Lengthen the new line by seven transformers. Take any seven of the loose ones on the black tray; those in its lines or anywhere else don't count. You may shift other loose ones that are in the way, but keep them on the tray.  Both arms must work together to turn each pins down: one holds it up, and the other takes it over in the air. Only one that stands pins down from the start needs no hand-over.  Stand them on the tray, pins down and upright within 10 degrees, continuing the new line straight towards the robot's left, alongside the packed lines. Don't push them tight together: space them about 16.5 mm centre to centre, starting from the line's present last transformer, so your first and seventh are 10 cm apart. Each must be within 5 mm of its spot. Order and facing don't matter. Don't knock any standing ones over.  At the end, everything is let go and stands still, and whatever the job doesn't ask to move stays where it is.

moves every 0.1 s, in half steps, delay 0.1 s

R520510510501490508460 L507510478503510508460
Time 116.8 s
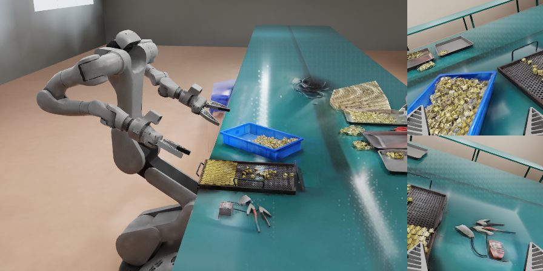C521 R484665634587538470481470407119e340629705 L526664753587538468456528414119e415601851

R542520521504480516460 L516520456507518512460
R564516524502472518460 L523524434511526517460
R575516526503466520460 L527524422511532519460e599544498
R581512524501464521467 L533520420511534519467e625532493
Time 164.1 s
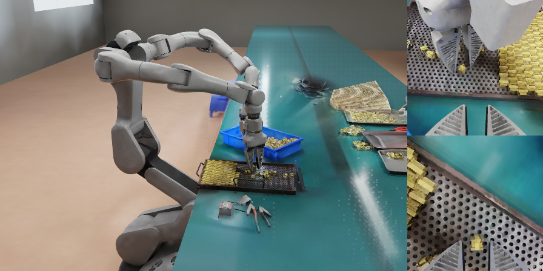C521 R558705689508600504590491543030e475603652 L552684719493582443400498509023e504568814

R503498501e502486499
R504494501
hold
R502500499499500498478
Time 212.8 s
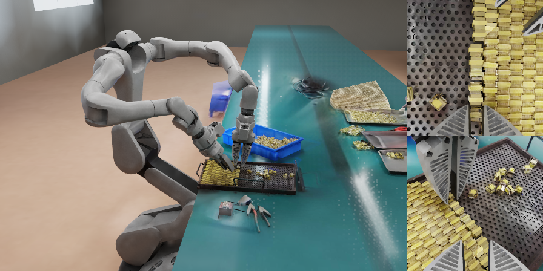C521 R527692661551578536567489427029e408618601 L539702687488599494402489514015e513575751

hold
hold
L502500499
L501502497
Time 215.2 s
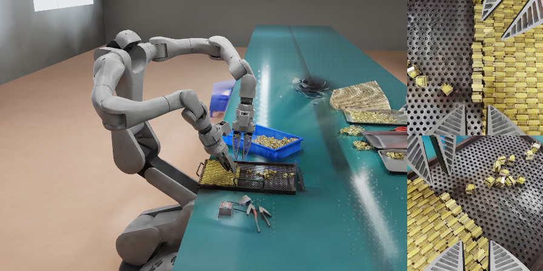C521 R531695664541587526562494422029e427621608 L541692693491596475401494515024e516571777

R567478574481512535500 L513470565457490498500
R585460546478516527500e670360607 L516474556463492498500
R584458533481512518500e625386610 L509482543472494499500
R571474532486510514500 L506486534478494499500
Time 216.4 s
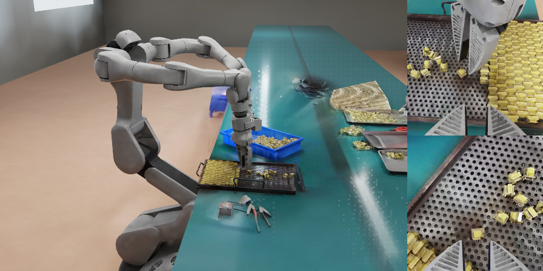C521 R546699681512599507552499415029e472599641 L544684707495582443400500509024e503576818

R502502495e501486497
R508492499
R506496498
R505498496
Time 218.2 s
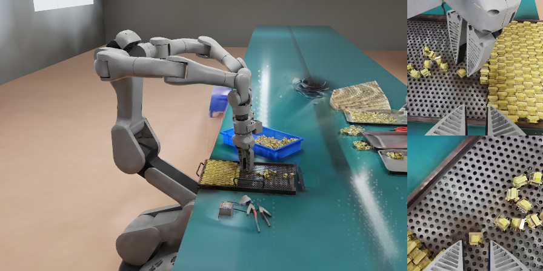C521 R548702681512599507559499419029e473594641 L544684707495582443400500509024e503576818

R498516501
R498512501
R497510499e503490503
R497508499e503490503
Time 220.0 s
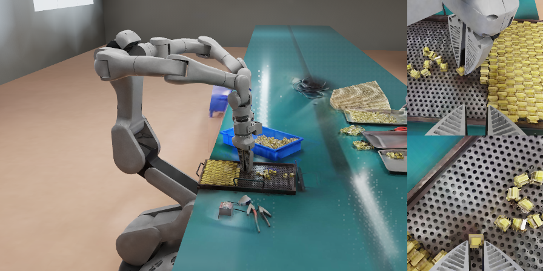C521 R547702681513599508561499421014e472592639 L544684707495582443400500509024e504577817

R506452504533468469500 L511492477490514497500
R504462501540460462500 L520486455481526494500
R497472503547456460500 L528486441476530492500
R496476506548454457500 L529484434474532492500
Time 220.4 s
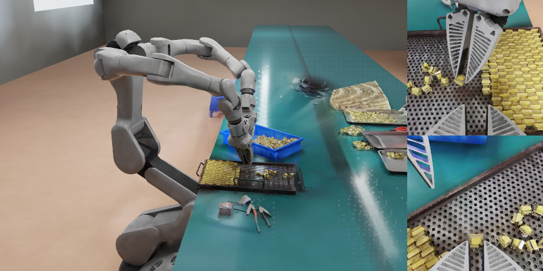C521 R549694683529589536580498440014e458589617 L547682702490577436402504520024e506579814

R489484504544458463500 L518496449482524496500
R488488502540464469500e445594484 L506510464490512497500
R493498498527478480500e470576500 L499518475497506499500
R489512498516490490500 L498518477
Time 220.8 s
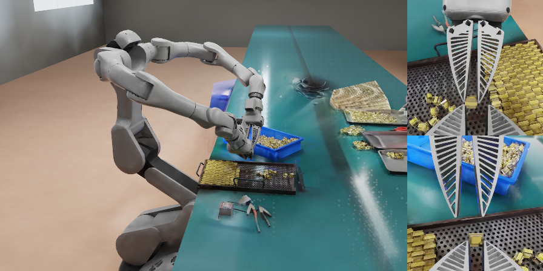C521 R548690684534564569593489465014e443602607 L550682692483569430406510533024e511584806

R494504502507494495500 L498512484
L499506492
L503502497
hold
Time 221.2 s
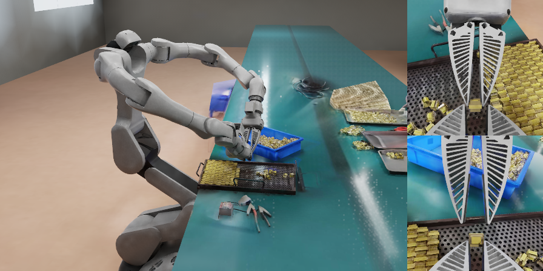C521 R548690684533562572594488467014e441607608 L549684690482569430406510534024e512585804

hold
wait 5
L497504497502496499500
L494508494503492497500
L491512493504492499500
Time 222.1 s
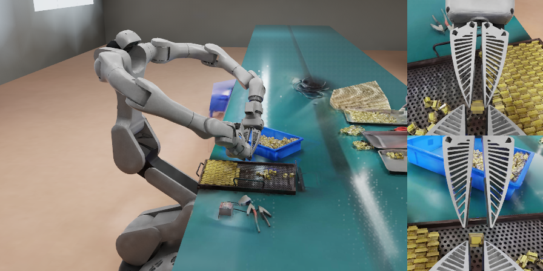C521 R548690684533561572594488467014e441607608 L549685689485570430406511531024e512585804

L493512492
L497512491
L494512489
L496508495
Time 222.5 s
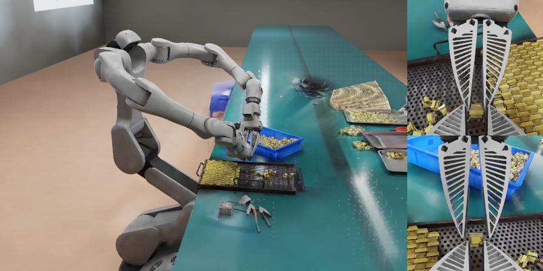C521 R548690684533561572594488467014e441607608 L549687687487571431405512530024e512585804

L496504499
hold
hold
L499502503501498502486
L499502503501498502486
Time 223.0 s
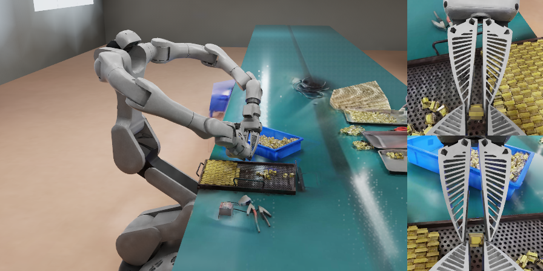C521 R548690684533561572594488467014e441607608 L549687687487571431405511530019e512585803

L498500501500500500495
L498500501500500500495
R502500499500500500517 L498500501500500500495
R502500499500502500517 L498500501500500500504
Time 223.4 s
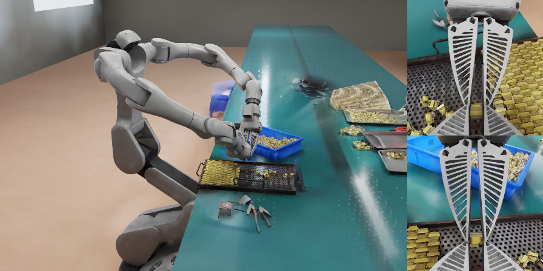C521 R548690684533561572594488467019e441607608 L548688687487571431405511529015e512585804

R500500500500502500511
hold
hold
hold
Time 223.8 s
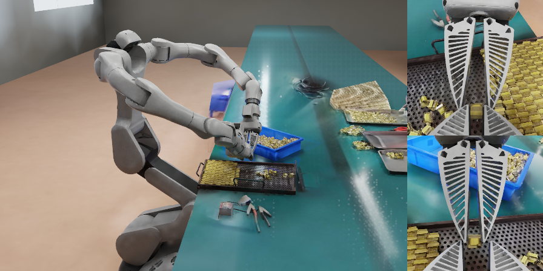C521 R548690684533561572594488467030e441607608 L548688687487571431405511529015e512585804

hold
R498496494 L503498501
R497492491 L501496502
R491486482 L501492508503500501500
R487482477 L500490513504500501500
R481484466 L497500514526496501500
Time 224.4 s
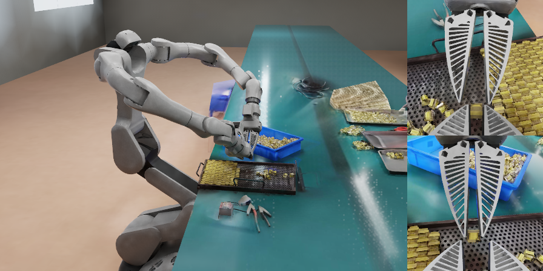C521 R547688682534561572593488466030e439606607 L549687688487572432405511529015e512584803

R474486463 L488512515547492502500
R470492464 L481516507565490502500
R471496466 L479522506573488501500
R473500472 L479524501572490500500e512468304
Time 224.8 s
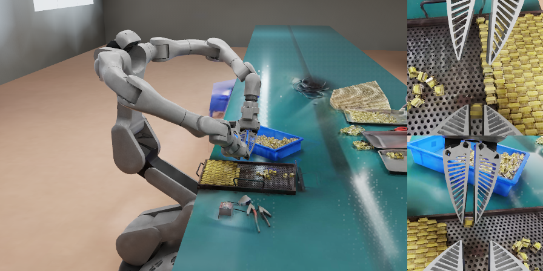C521 R542685675534561572593488466030e435604604 L546691692489591461403498523015e515576789

R477500477 L478526499568492501500e483488283
R485500488e486508497 L485528493545494501500
R494500496e494510500 L493522486525498498500
R494506502 L497524492510500498500
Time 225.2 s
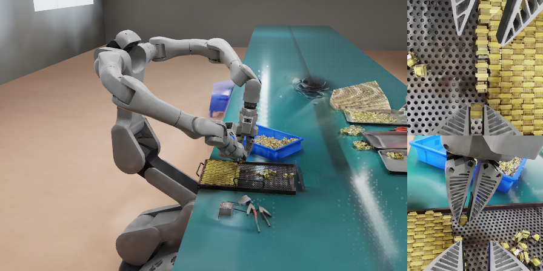C521 R539685671534561571593487466030e431604602 L543696693489599498402489515015e514572755

R494506500 L496526495
L497522497
L494518494
L491512493
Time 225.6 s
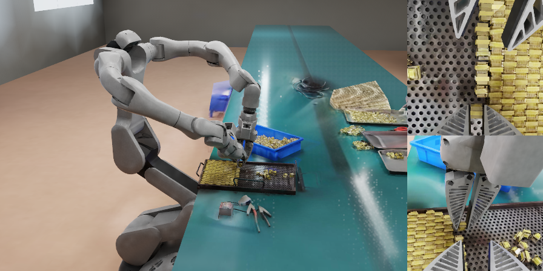C521 R539685671534561572593488466030e430604602 L542700692489599501402489514015e513575750

L489508493e496498489
L490504495e494494489
L497498492
L498498494
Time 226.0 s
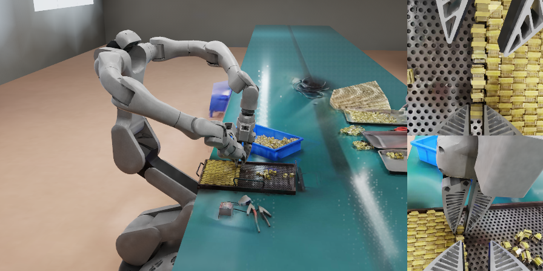C521 R539685671534561572593488466030e430604602 L540702692489599502402489514015e512575749

L498500494
L499500496
hold
hold
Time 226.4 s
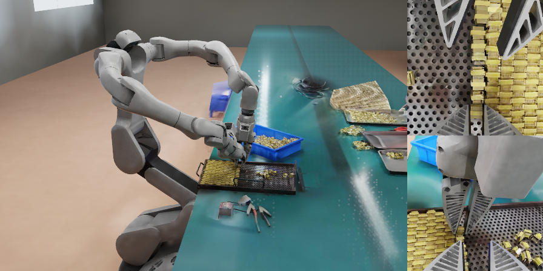C521 R539685671534561572593488466030e430604602 L540702691489599501402489515015e512575748

hold
L497500499
L497500497
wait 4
L500500500500500500514
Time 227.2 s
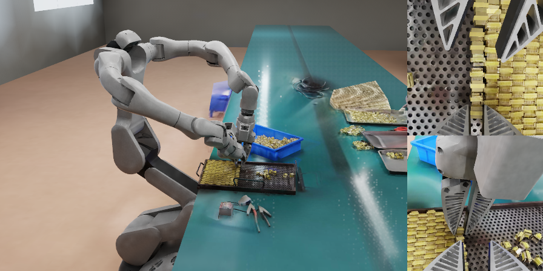C521 R539685671534561572593488466030e430604602 L540702691489599501402489515015e512575748

L500500500500500500509
L500500500500500500505
hold
hold
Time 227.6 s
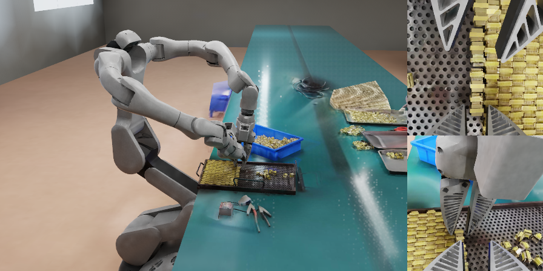C521 R539685671534561572593488466030e430604602 L540702691489599501402489515024e512575748

hold
L500494500
L500488500
L500476500
L498466501497500499500
L497458499478498493500
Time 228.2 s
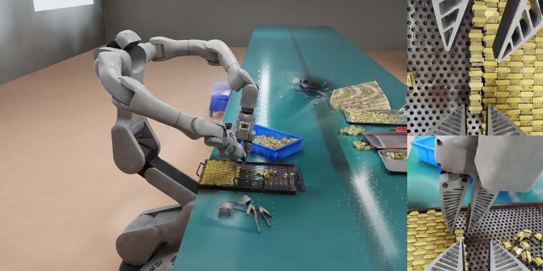C521 R539685671534561572593488466030e430604602 L539698691489599501402489515024e513573755

L498454501462498488500
L500470517467496491537
L498488518475496494537e505502609
L495498510487498498519e499498551
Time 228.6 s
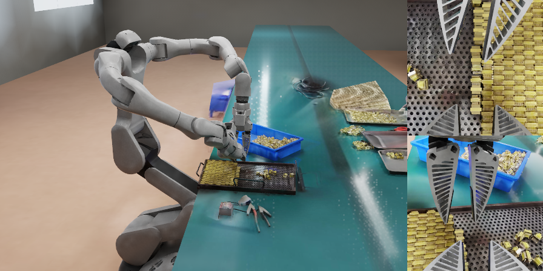C521 R539685671534561572593488466030e430604602 L538692690496597478401500515058e517571774

L501496504
L501496497
L501498497
L501498497
L501498497
hold
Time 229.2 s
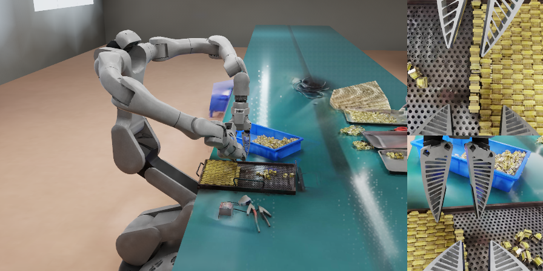C521 R539685671534561572593488466030e430604602 L539691691497597476401500514059e517571779

hold
hold
R491500486 L503510467500500500460
R482498473 L508518433498500501460
R472494459 L506528400496502501461
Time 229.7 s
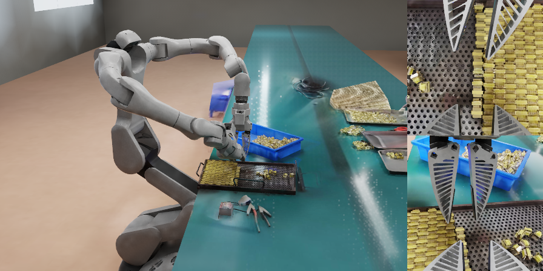C521 R537685669534561572593488466030e429604602 L540692687497597475401500514027e517572775

R465492451 L508534387496502499486
R470494451 L502528412
R477494459 L497520446
R487496475 L499510475
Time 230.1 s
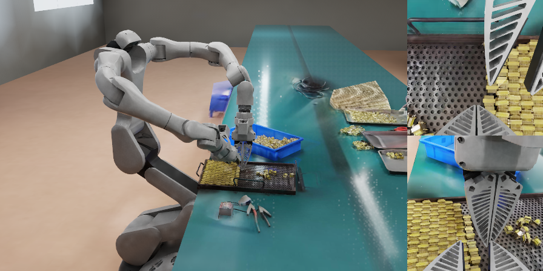C521 R531684661533561572594488467030e423604600 L541697669497596473401500514000e516576759

R496498489 L499506492
hold
hold
hold
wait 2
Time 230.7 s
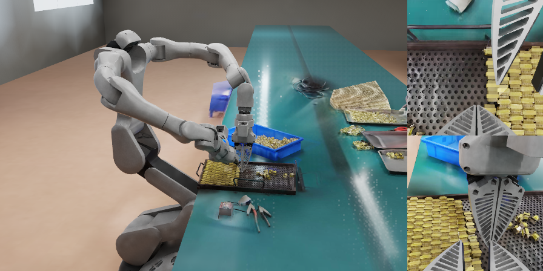C521 R530684659534561572593488466030e422604599 L541698667496596473401500515000e515577756

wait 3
L500504500
L502510499
L502516499
L499522503
L499524503
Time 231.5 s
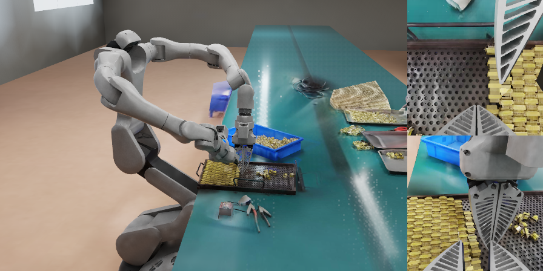C521 R530684659534561572593488466030e422603599 L541700666496596473401501515000e515578756

L501522502
L500514500
L498510501
L497506499
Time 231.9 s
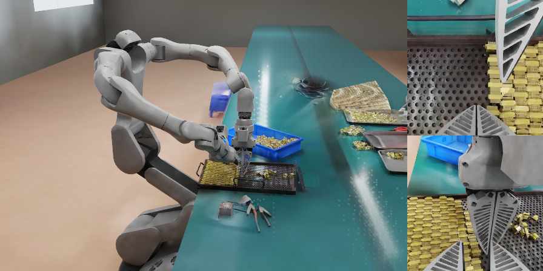C521 R530684659534561572593488466030e422603599 L541703666496596473401500515000e515580755

L495502498
L493500498
L491500499
L489500500
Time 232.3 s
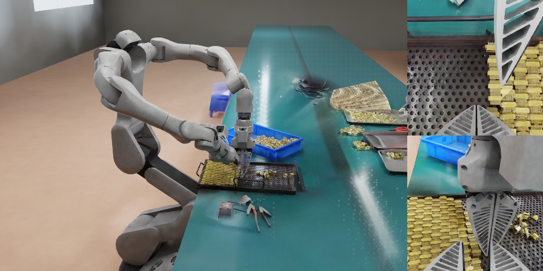C521 R530684659534561572593488466030e422603599 L541703666497596473401501515000e515581755

L492500501
L492500501
L494500500
L494500502
L494500502
